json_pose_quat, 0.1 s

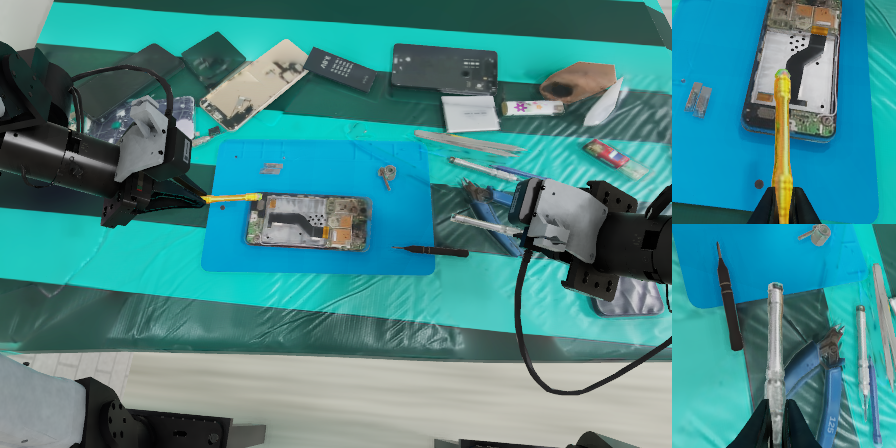R 251 -185 82, 37 54 -76, 93 -22 30, 9. L 276 195 69, 7 -71 -70, -99 -16 6, 8. Camera 50 -10 566, 38 6 -92, 8 -100 -3
{"right": {"position": [0.251, -0.185, 0.082], "rotation": [0.085, -0.704, -0.620, -0.336], "gripper": 0.009}, "left": {"position": [0.276, 0.195, 0.069], "rotation": [0.272, 0.710, -0.588, 0.276], "gripper": 0.008}}

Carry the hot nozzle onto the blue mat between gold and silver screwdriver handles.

{"right": {"position": [0.218, -0.185, 0.074], "rotation": [0.140, -0.739, -0.570, -0.332], "gripper": 0.000}, "left": {"position": [0.259, 0.226, 0.074], "rotation": [0.241, 0.739, -0.543, 0.318], "gripper": 0.000}}
